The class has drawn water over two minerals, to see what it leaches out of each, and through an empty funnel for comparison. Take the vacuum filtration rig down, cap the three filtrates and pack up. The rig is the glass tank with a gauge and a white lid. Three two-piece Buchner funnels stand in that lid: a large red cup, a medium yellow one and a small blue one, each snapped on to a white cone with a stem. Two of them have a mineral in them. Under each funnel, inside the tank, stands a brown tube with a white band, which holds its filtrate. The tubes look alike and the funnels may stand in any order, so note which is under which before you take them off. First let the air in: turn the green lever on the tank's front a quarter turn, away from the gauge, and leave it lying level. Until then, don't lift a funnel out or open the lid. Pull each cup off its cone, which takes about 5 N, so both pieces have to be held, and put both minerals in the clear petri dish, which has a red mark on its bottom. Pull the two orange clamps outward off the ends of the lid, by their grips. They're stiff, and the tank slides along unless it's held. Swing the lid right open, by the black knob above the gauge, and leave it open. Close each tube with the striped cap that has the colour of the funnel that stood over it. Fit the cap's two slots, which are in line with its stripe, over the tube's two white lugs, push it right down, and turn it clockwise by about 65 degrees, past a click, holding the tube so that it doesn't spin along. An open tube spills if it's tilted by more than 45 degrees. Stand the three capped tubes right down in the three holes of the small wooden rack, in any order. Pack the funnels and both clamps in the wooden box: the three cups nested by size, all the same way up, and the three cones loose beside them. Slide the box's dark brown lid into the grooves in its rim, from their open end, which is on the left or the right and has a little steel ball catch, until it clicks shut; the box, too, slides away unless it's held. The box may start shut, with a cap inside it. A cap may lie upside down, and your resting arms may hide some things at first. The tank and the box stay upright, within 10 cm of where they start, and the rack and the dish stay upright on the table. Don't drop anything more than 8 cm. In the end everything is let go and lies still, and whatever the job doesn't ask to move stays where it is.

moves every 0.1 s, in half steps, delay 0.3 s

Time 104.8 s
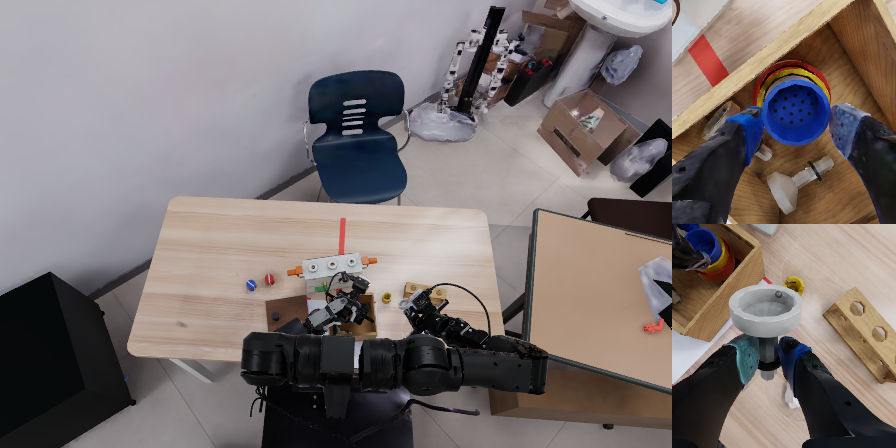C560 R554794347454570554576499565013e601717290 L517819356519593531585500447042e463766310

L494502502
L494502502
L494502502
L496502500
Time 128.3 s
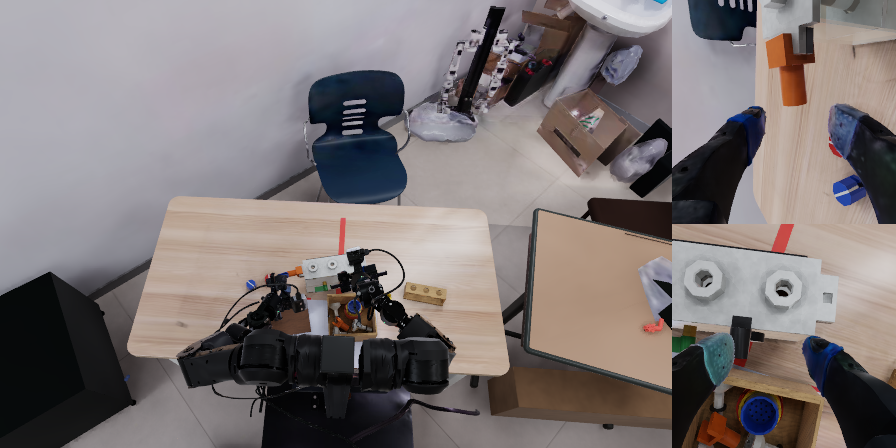C560 R516794379484575564597499526044e565761308 L466801374528547584508586449040e424744296

R503502512504512504500
R505502512502510502500
R506500508
R504498504e490504493
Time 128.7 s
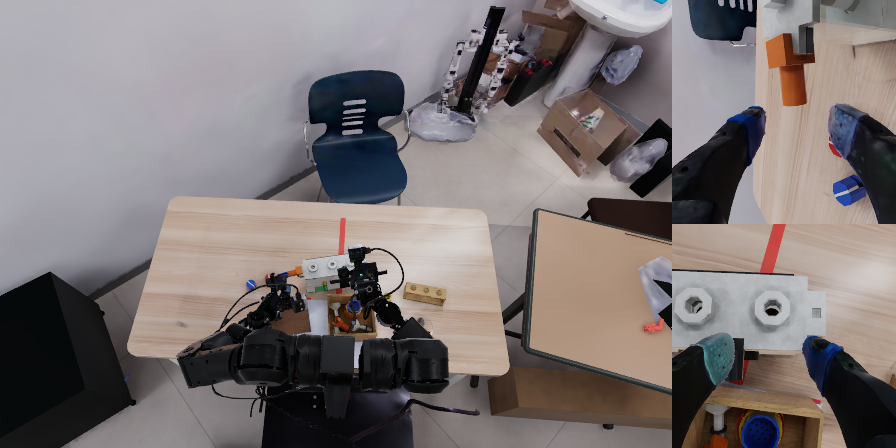C560 R516793383487571569598499519044e561763306 L466801374528547584508586449040e424744296

R506498504e491504490
R502500498
hold
hold
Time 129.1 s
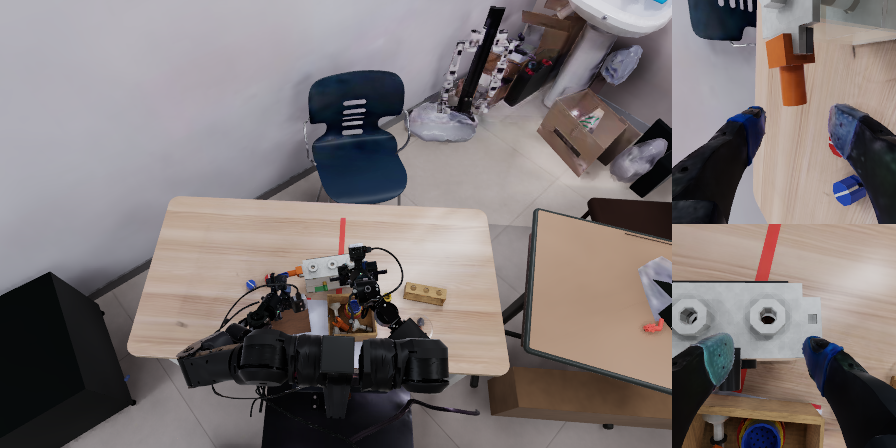C560 R517793384489570571599499516044e559764306 L466801374528547584508586449040e424744296

hold
hold
R498510508 L503504512500498500500
R497520516 L503506522
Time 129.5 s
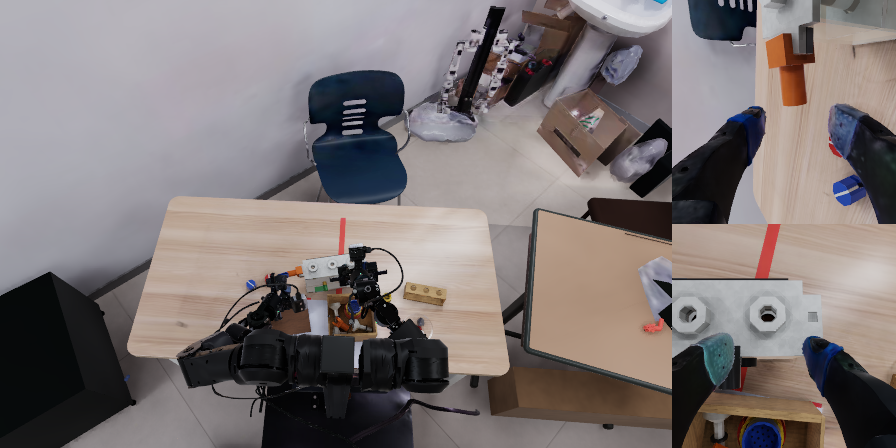C560 R517794384489570570599500515044e558764305 L466801374528547584508586449040e424745297

R495524520 L506506528
R495516522e478504503 L503506526
R495512518e478504501 L505506520
R497512514 L505506516502498502500
R499514512 L505504514
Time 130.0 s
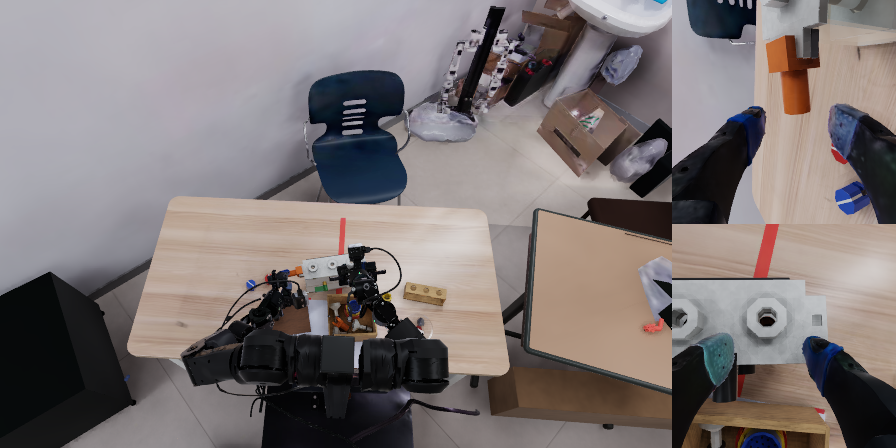C560 R516798386490571570599500515044e557764306 L466802377527547584509586449040e426747298

R499508510 L503502510
R497502512 L501502512
R495504514 L503504512
R497504512 L505504510
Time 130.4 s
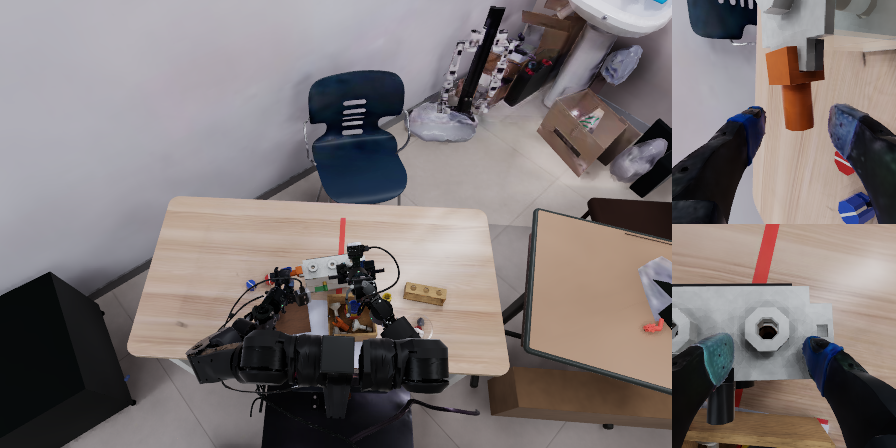C560 R516800388490571570599499515044e554764307 L467803380527546585509586450040e428749300

R498502508 L502502506
R500502506
R498502504500498500469 L500500502500502500466
R500500502500498500469 L502498502500502498466
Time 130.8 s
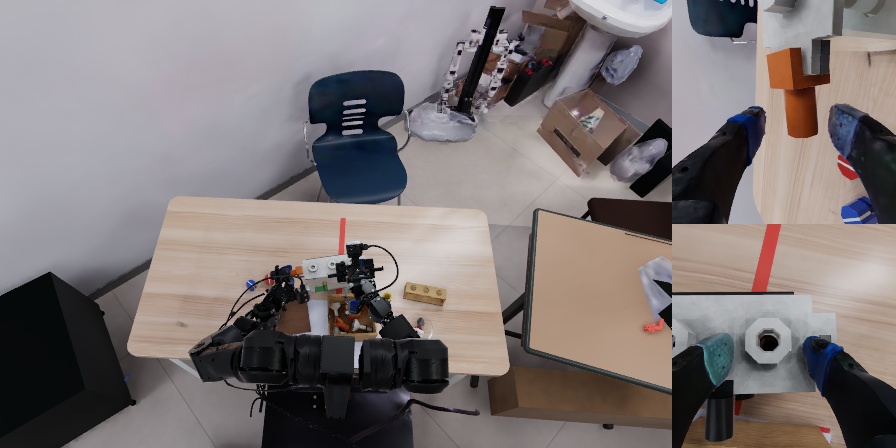C560 R515801390490570570599499515044e553764308 L467804382526546585509586450040e428750301

R500500502500500500481 L500498502500500500480
R498500500500500502486 L500500502500500500488
R498500500500500502486 L500498502500500500488
R500500500500500500486 L500498502500500500488
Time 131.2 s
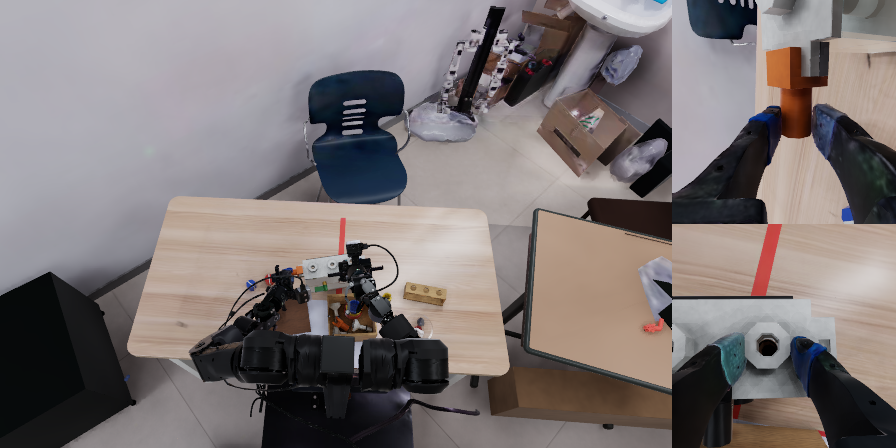C560 R515801391490570571599499515028e552764308 L468804382527546585508586450019e429750301

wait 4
L496500498
L490500499
L484500497
L478502495
L480502495
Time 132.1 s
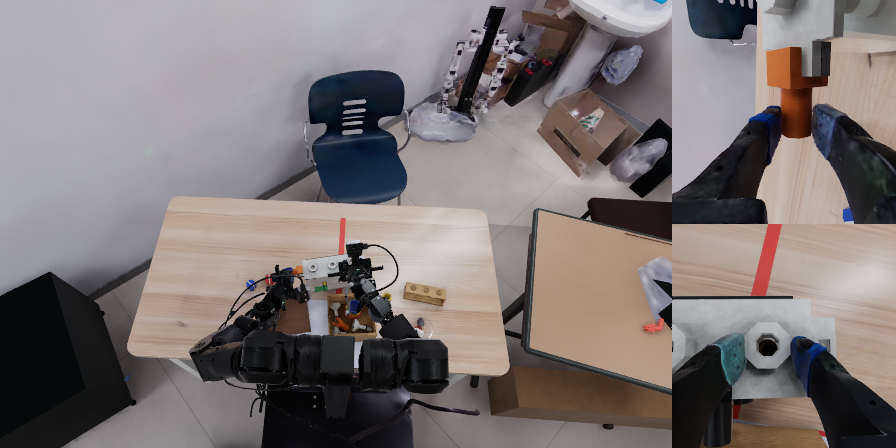C560 R515801391490570571599499515028e552764308 L467804382527547584508586450019e428750301

L476502497
L474502497
L474502497
L478502497
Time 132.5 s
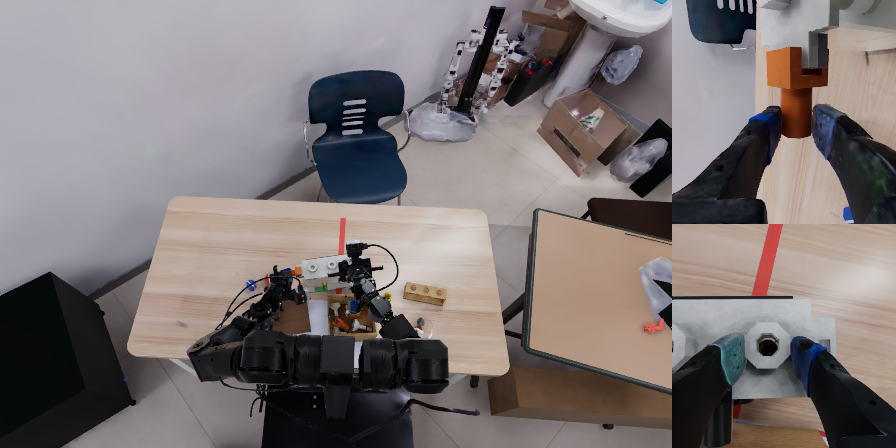C560 R515801391489570571599499516028e552764308 L466804381529546584507586450019e427749300

L484502497
L484502495
L488502497
L492502496
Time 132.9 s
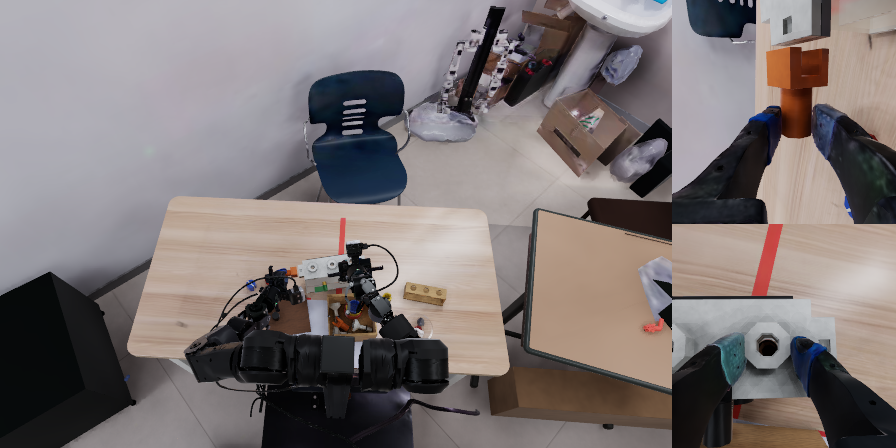C560 R515801391489570571599499516028e552764308 L463804381528547584507586450019e426748300

L496500498
L496500498
hold
L496502498
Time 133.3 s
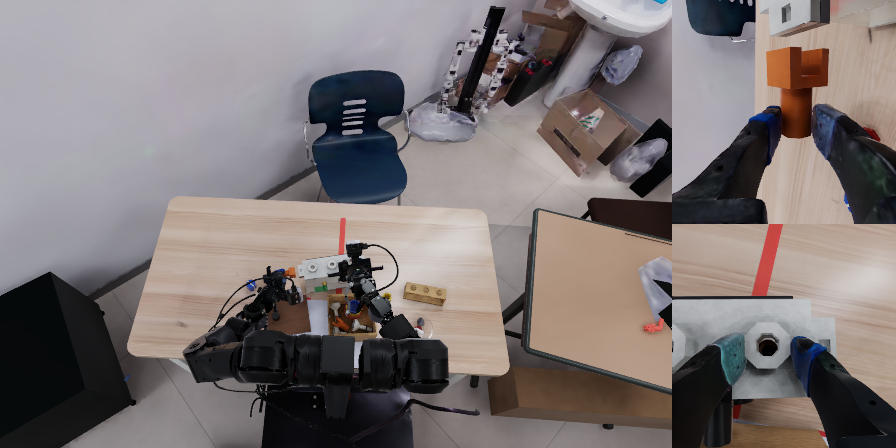C560 R515801391489570571599499516028e552764308 L461804381527547584507586450019e426747300

hold
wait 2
R500500500500500500517 L501492486
R500500500500500500517 L505484474
R500500500500498500513 L518472457494500498490
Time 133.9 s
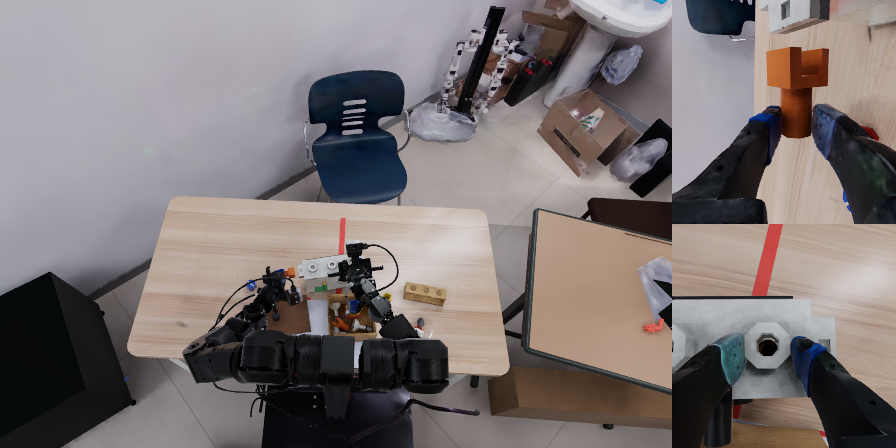C560 R515801391489570571599499516028e552764308 L461804381527547584508586450019e426747299

L529462446488500499490
L528468456490502501490
R500492496 L536470464482502501490
R501484490 L544468463472500502490
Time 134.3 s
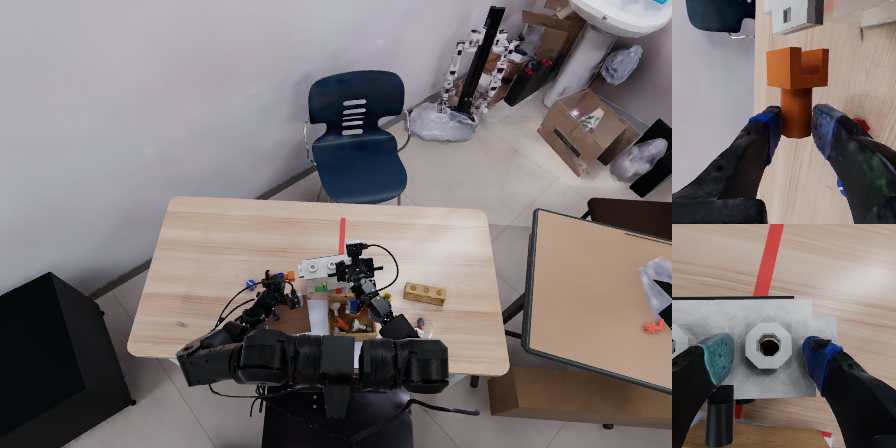C560 R515801390489570571599500515044e552764308 L462801375526549584508585448019e423743297

R504486492 L545464475482502499490
R511476479 L549460479480502501490
R520464465 L552458471466500504490
R536466456502496500500 L565450474470504500490
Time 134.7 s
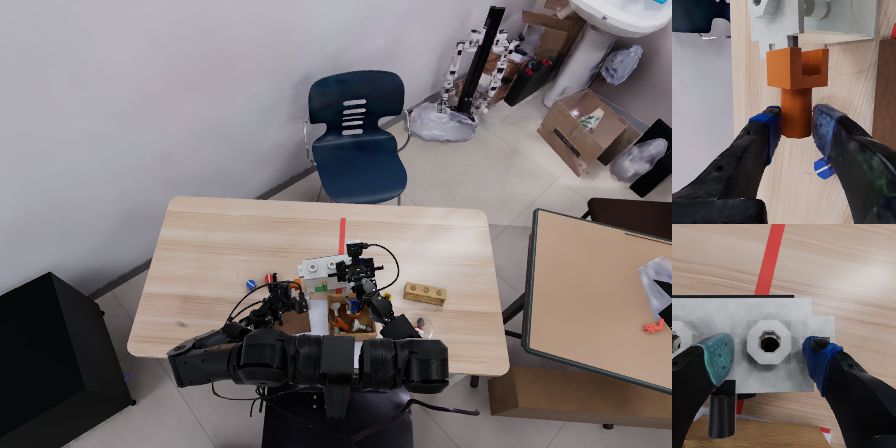C560 R515800390488570570599500516044e554764307 L468795367525561575508576436019e420739296

R547478453502492500500 L563456480476504497490
R550492459500494498500 L549468485482502499490
R548494461500492500500 L543484490484502499490
R552496459500490502500e545486443 L541502486480502501490
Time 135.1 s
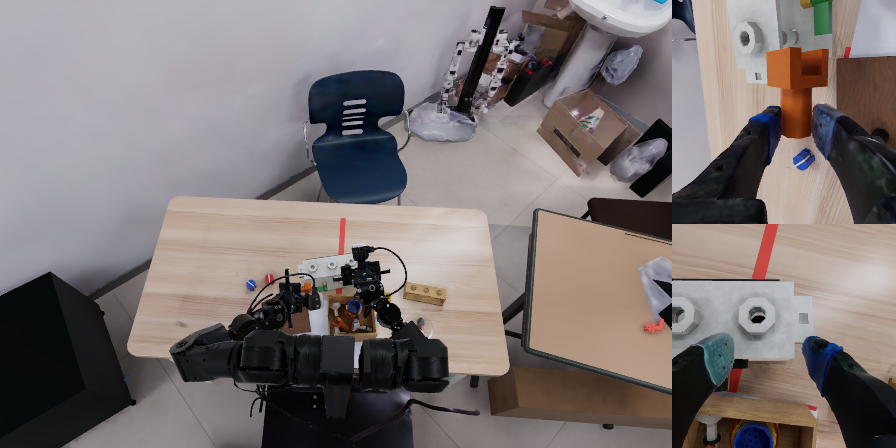C560 R520794383487570570598500518044e560764302 L477790360522578559506559420019e422741300

R566498456502492500500e549480439 L543510484476502501490
R538498472 L528506490486502501490
R538500472500494498500 L526514493488502501490
R546496465502490500500 L531528484480500503490
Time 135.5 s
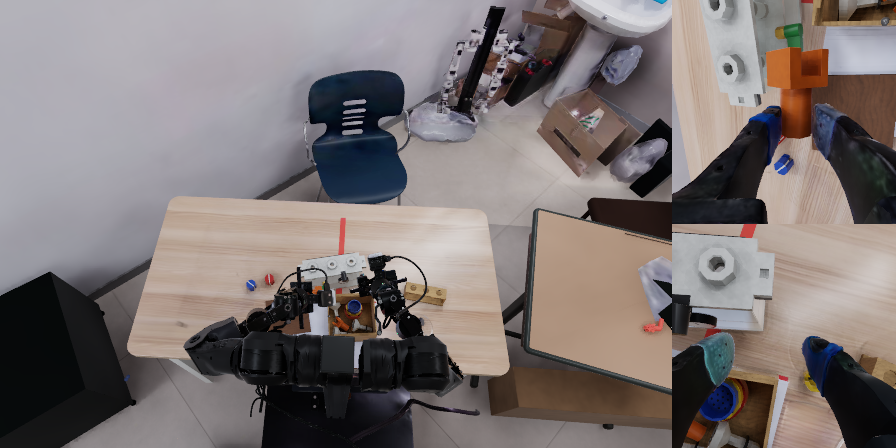C560 R531793375483570569597500523044e570762293 L484788357521586546506546411019e427748305

R566500456500492498500 L541534480474502501490e532514540
R538500470 L527520488484502501490e514498535
R538498472500494498500 L522522493486502503490
R546496463502492500500 L531532484478500503490
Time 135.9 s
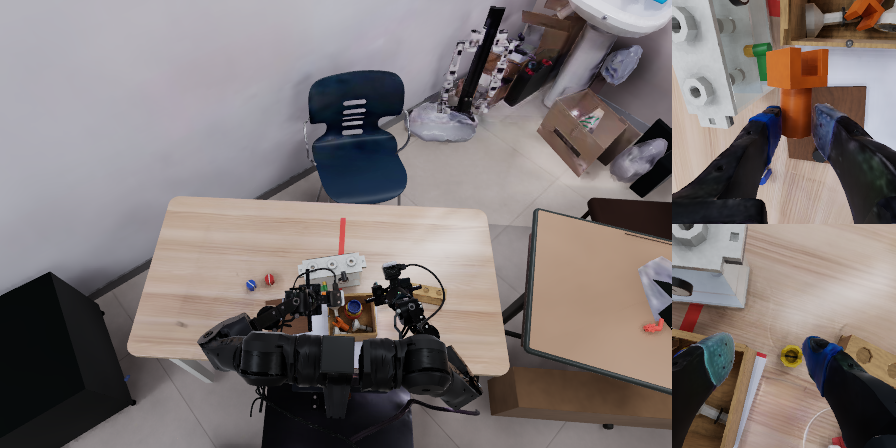C560 R541793368480570568596500528044e578756285 L490793353521592534506533406019e433752309

R558500461502494498500 L537534480474502503490
R540500468500494500500 L541540480474502503490e538506540
R533500474500494500500 L543550480472502504490e540502542
R519498485 L527534488482502503490
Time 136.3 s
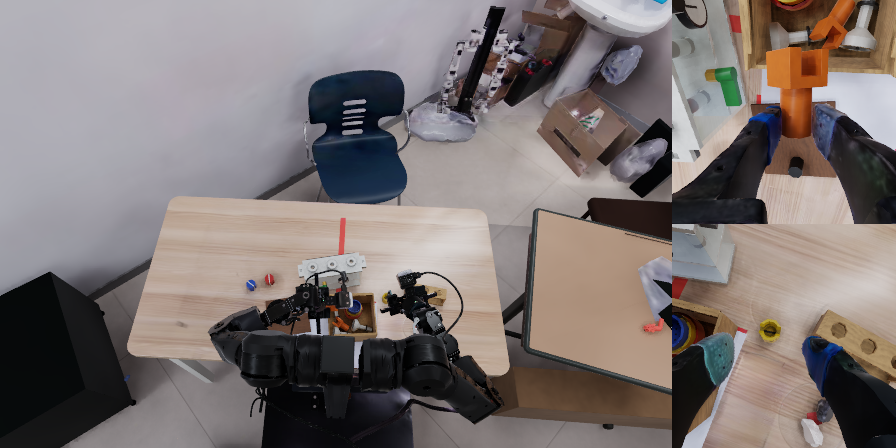C560 R550793362478570568595500531044e585749278 L495799350520596520506519402019e438754315

R508500492 L518532497490500503490
L516540497492500500490
L514540493492502502490e517502511
L504534498e509500510
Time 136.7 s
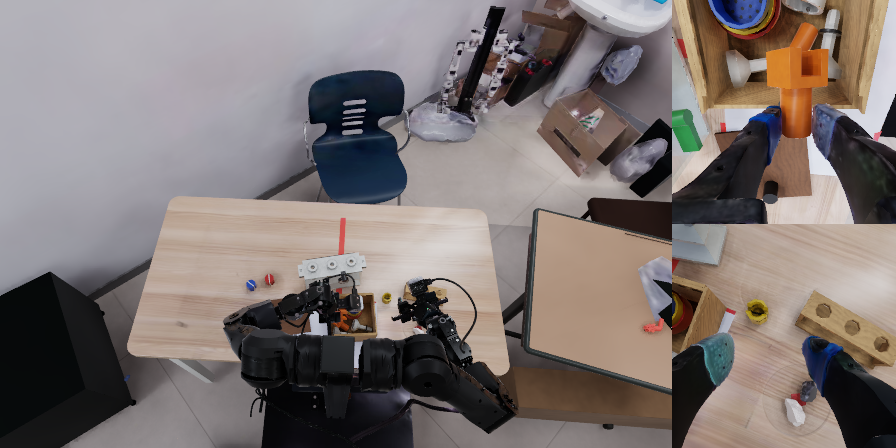C560 R555793358476570567594500534044e588742273 L502807346518598504506503400019e445755320

L500528504
L500522506
L502520502
L502518500
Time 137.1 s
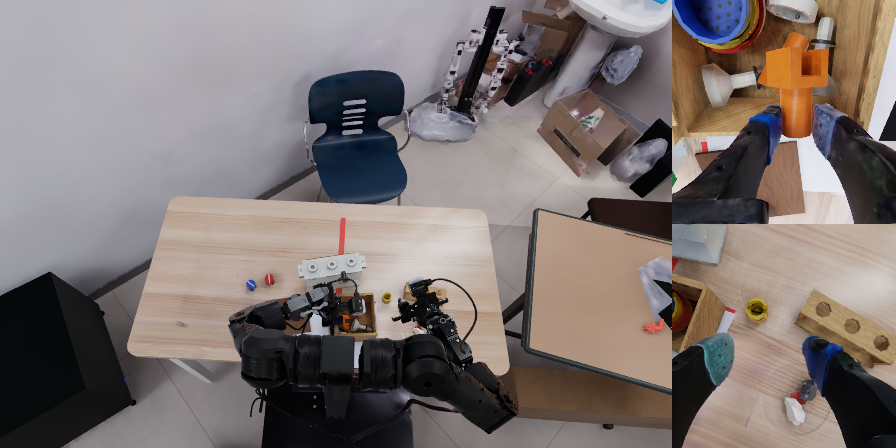C560 R556793358476570567594500534044e589742273 L503814345517598499507497400019e447756321

L502514498
L500512500
L502514500
L502516500
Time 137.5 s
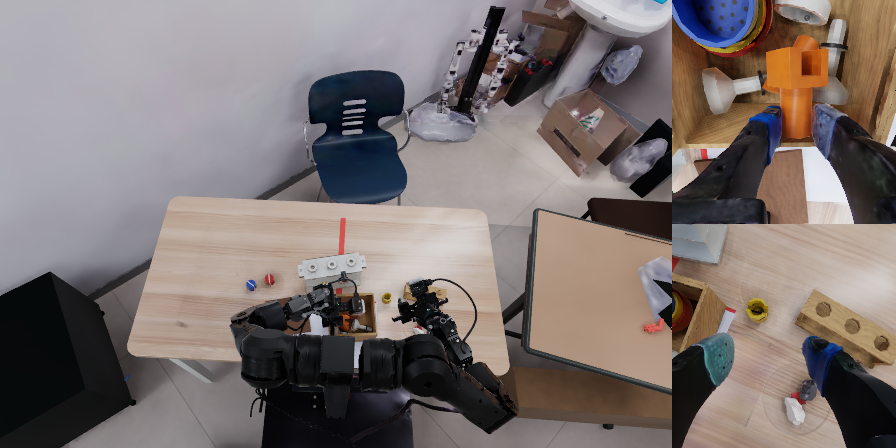C560 R555793358476570567594500534044e589742273 L503818346517598499508498400019e448757321

L502510500
L502504500
hold
hold
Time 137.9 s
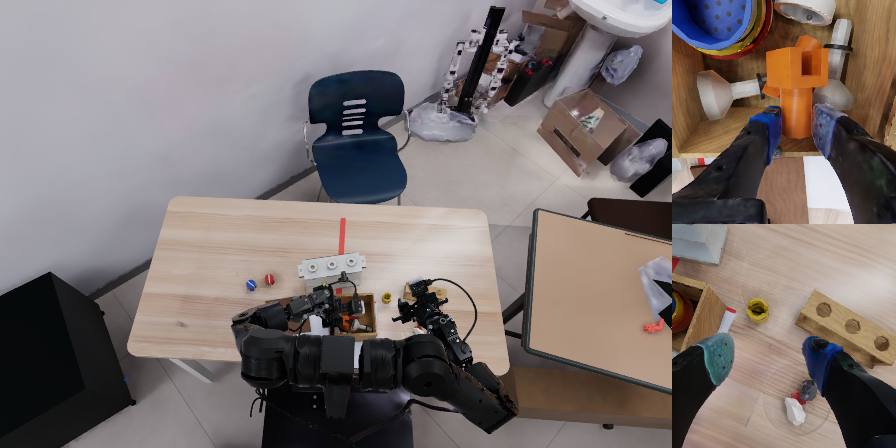C560 R555793358476570567594500534044e589742273 L503820346518598499507498400019e448757321

hold
hold
hold
hold
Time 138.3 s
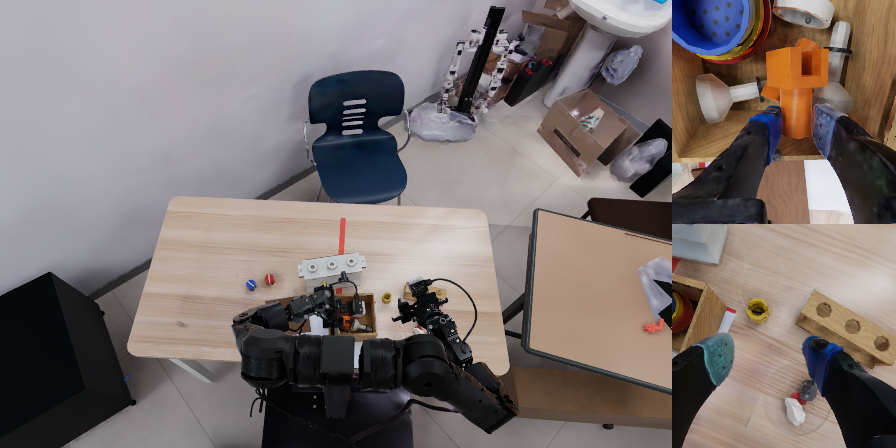C560 R555793358476570567594500534044e589742273 L504820346517598500506498400019e449757321

L498500500502500500514
L498500500502500500509
L502500498500500498506
L504498500
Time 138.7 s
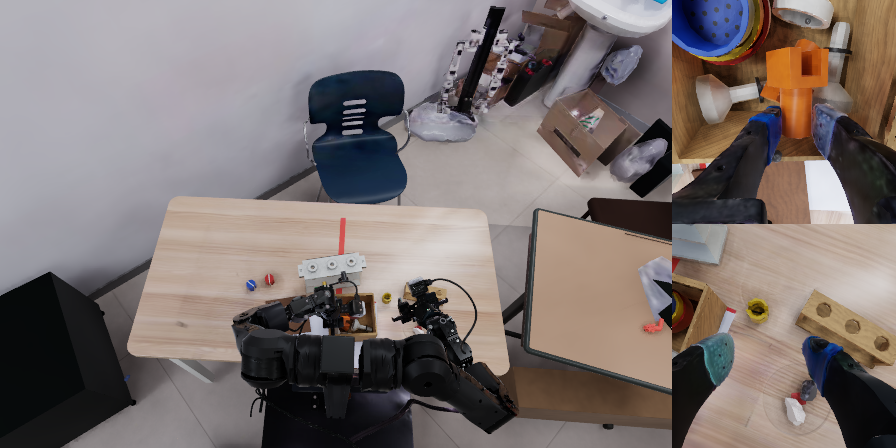C560 R555793358476570567594500534044e589742273 L504820346517598500506499400020e449757321

L504498500
hold
L502488500
L500478500
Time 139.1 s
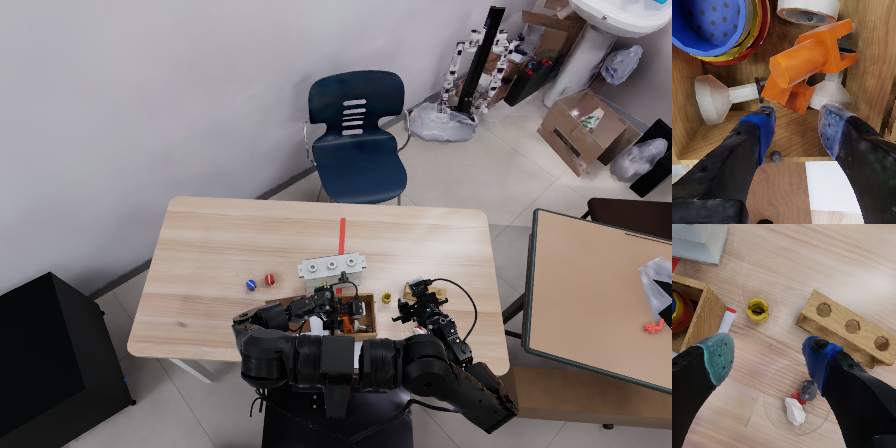C560 R555793358476570567594500534044e589742273 L504821345517599500505499400028e449757321

L500458500
L500442504
L505442512506494492472
L503454514509488487472
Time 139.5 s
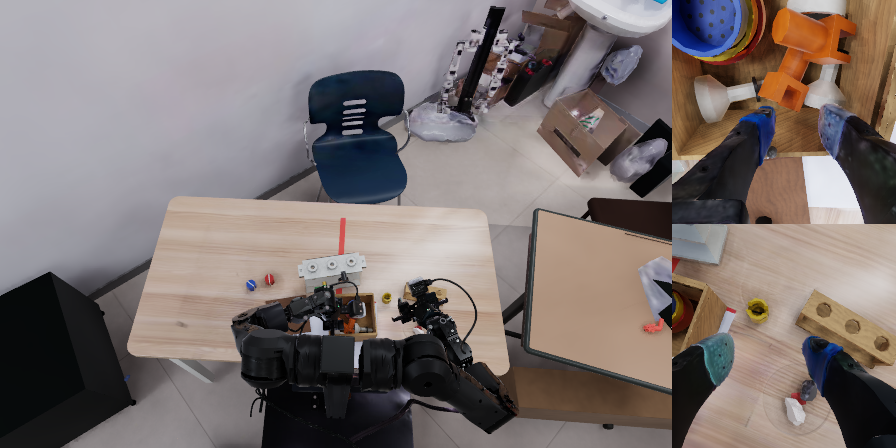C560 R555793358476570567594500534044e589742273 L504818345517599500505499400028e448757321

L501474512513480483486
L503490512517478479500
L499500512517476477500
L499500514517476477500
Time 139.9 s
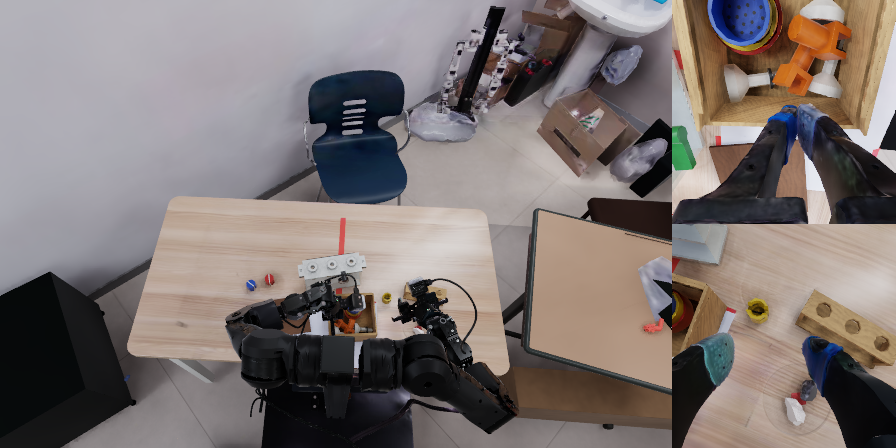C560 R555793358476570567594500534044e589742273 L504809347523597506512503401000e445755320

L499500514517476477500
L501498512517476477500
L497500512517474477500
L499500512517474477500
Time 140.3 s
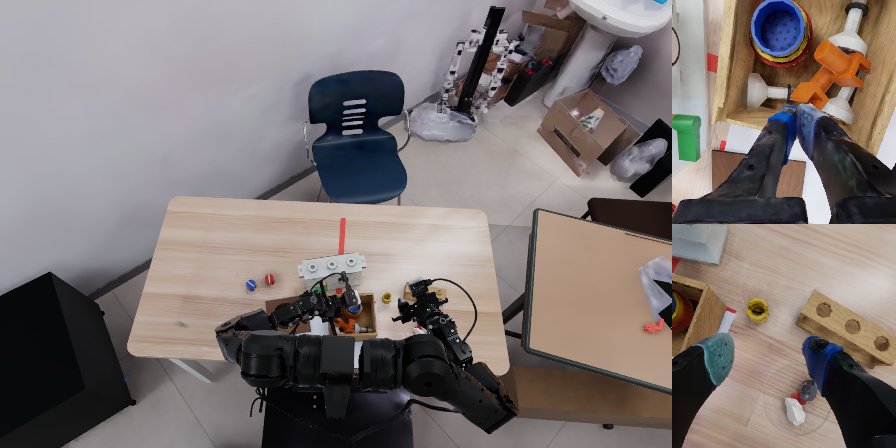C560 R555793358476570567594500534044e589742273 L505808350537590522530511405000e439756313

L499502512517476479500
L499500512517476477500
L497502512515476477500
L493506512515474479500
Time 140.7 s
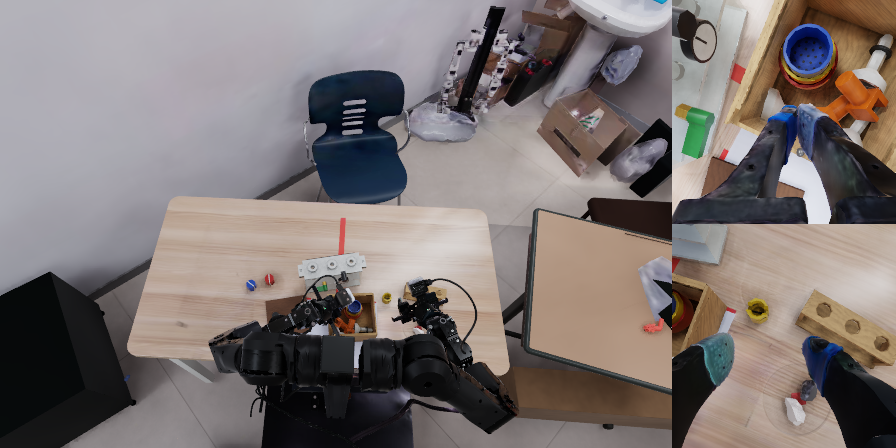C560 R555793358476570567594500534044e589742273 L506807353546579541549516414000e437756306

L497504514517474479500
L499504512515476479500
L501504512515476477500
L499504514517474477500
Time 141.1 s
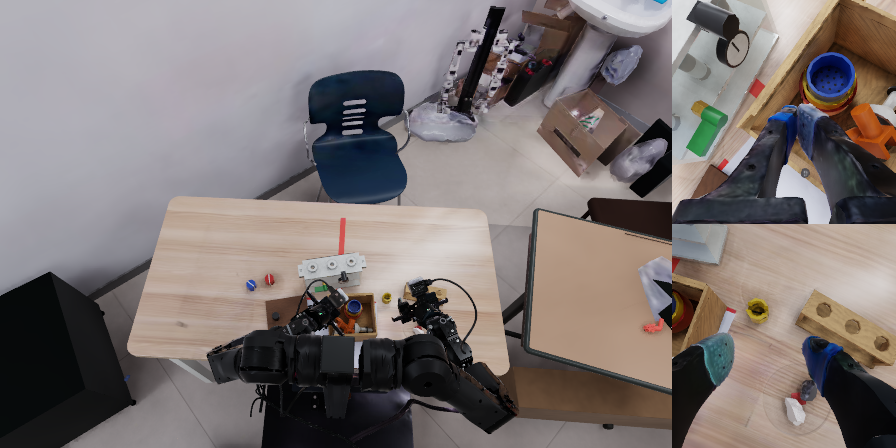C560 R555793358476570567594500534044e589742273 L506807356549565558566516427000e437757300

L501506512515474477500
L501506512515474477500
L499504512515474477500
L499506512513474477500
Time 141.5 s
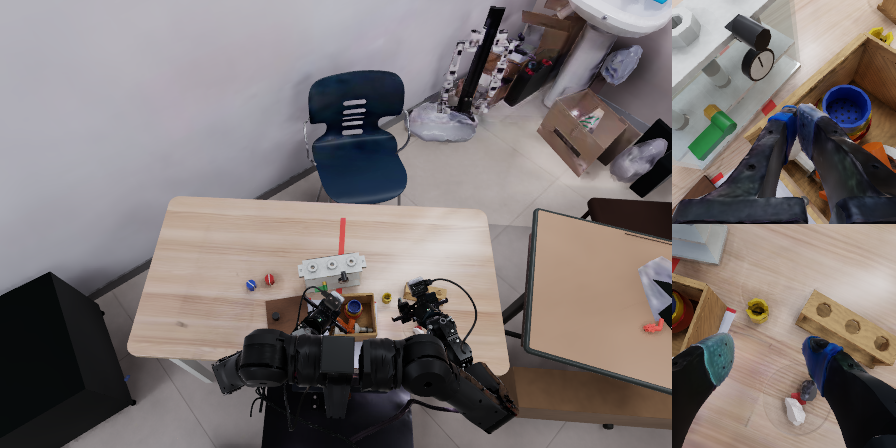C560 R555793358476570567594500534044e589742273 L507806360547547574580513441000e441760294

L499508514509478481500
L501510514505484488500e541514484
L499508514505488490500e537510486
L500506508504492494500
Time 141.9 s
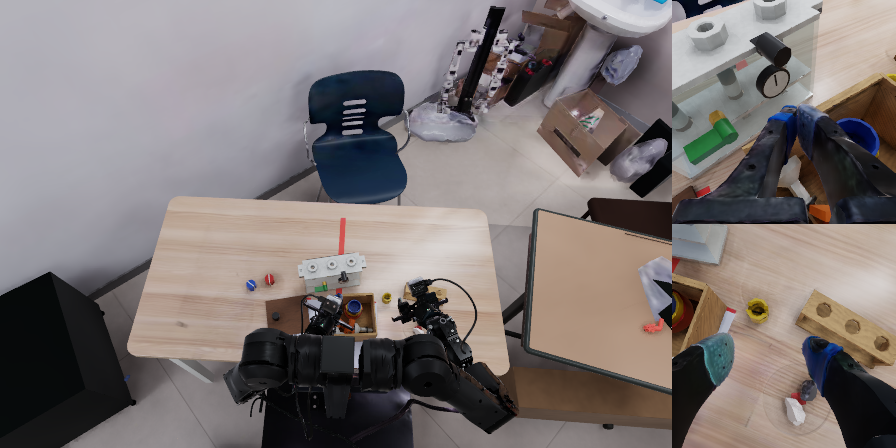C560 R555793358476570567594500534044e589742273 L507805363540530586590505456000e448764290

L502506508502496496500
L505502512
L503502512
L503498510
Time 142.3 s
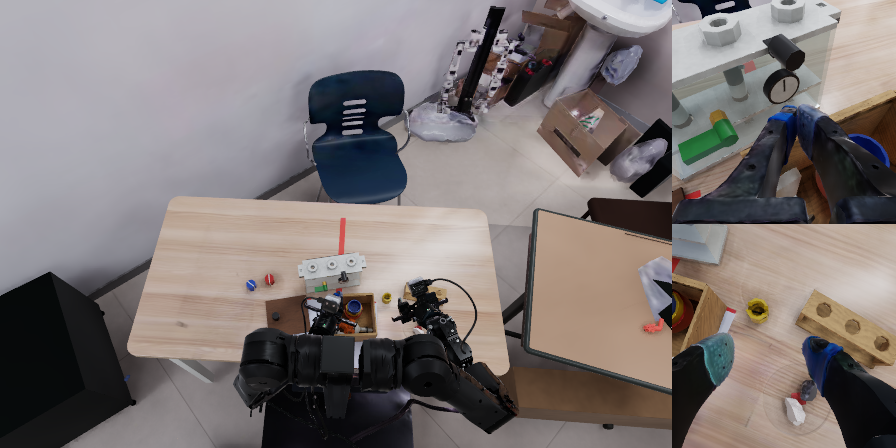C560 R555793358476570567594500534044e589742273 L507807365535525590593501464000e454766288

L500500504
hold
hold
L505502512
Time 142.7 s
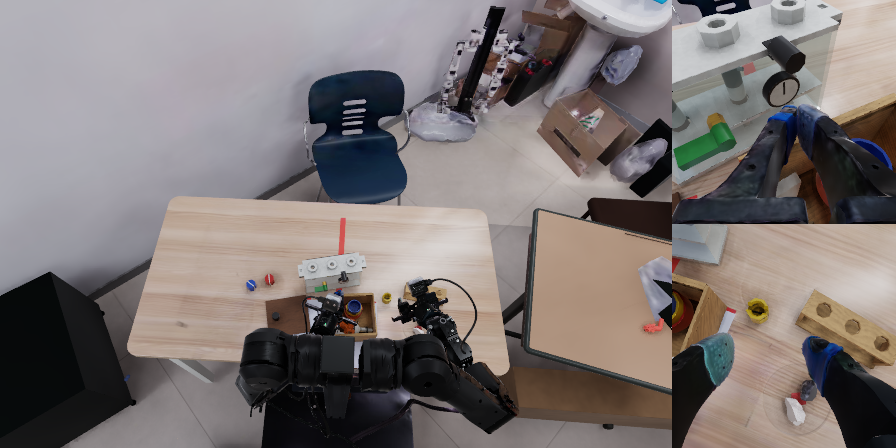C560 R555793358476570567594500534044e589742273 L508807366535525590593500464000e455766288

L507504520
L510506534
L512510541
L510492536
L505472524
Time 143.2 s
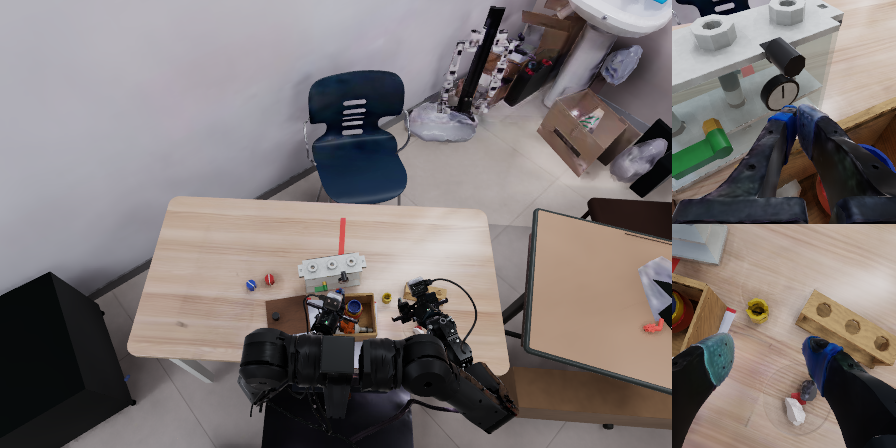C560 R555793358476570567594500534044e589742273 L509808368535525590593501463000e456767290

L501456518
L499444518
L495442522
L495442526
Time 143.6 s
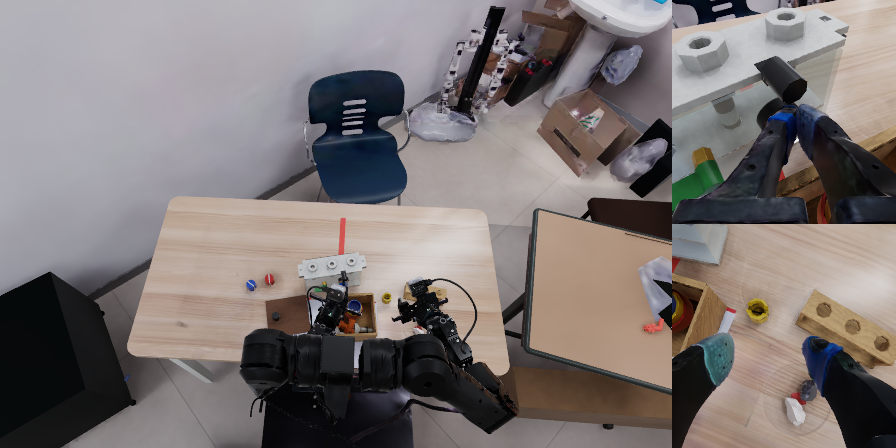C560 R555793358476570567594500534044e589742273 L511806374535526590593499464000e458767294

L494444532
L492446536
L492450540e503500516
L490454543e505500518
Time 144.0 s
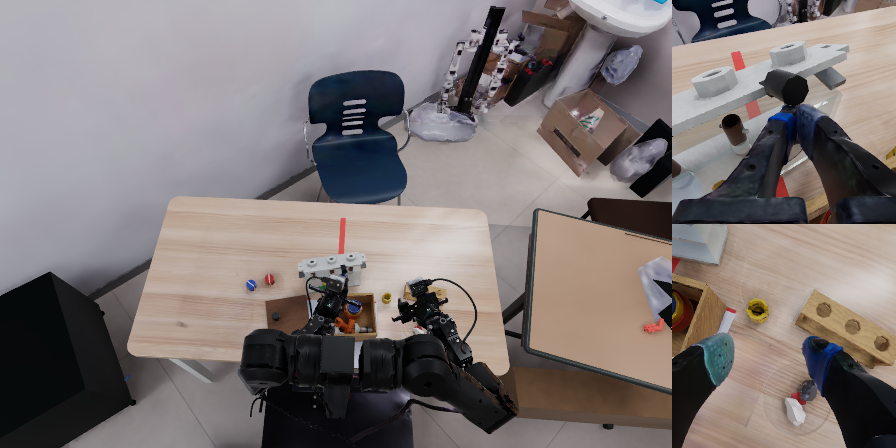C560 R555793358476570567594500534044e589742273 L511797378536526590593498464000e455766295

L491460547
L494466544
L498478532
L495490526
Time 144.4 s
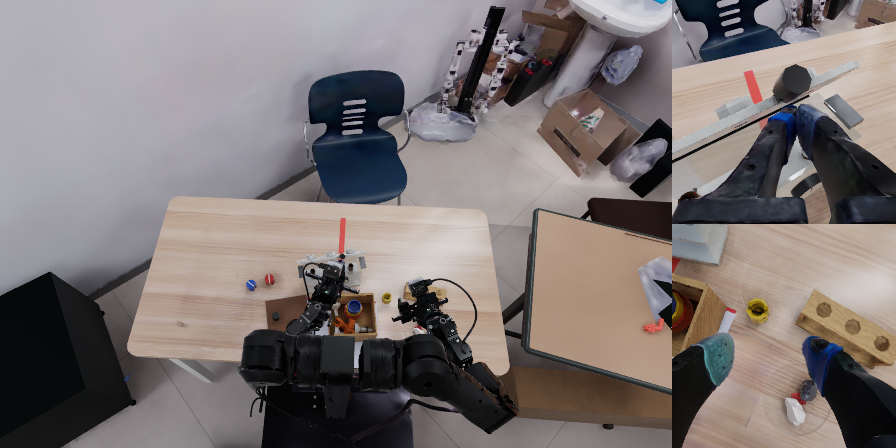C560 R555793358476570567594500534044e589742273 L508790385534526590593500464000e455766299

L497496524
L495494524
L497496520
L497498516
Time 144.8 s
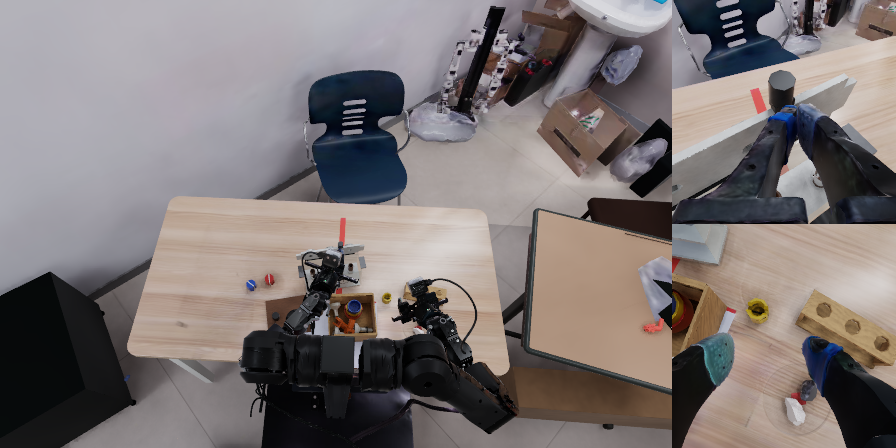C560 R555793358476570567594500534044e589742273 L507785391535524591593501464000e455766303

L497498516
L499500516
L499500516
L499500512
